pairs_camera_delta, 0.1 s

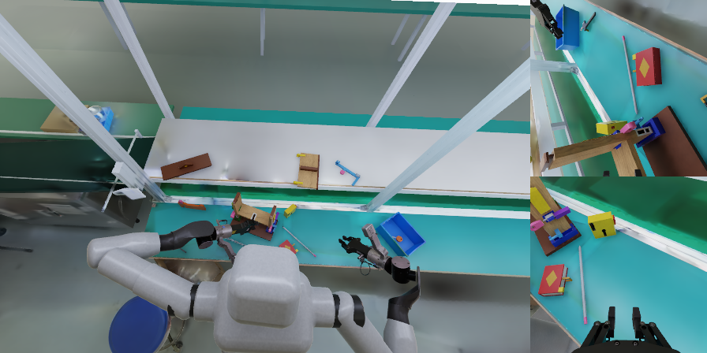R 363 295 1026, -54 -21 82, 81 -39 44, 21. L -53 235 1050, 77 0 64, -47 68 56, 31. Camera 1196, 2 -49 -87

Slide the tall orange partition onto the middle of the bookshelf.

R: grip=-1 | L: position x=-26 y=-2 z=+21 rotation rx=+0.3 ry=-9.6 rz=+5.4 grip=+1
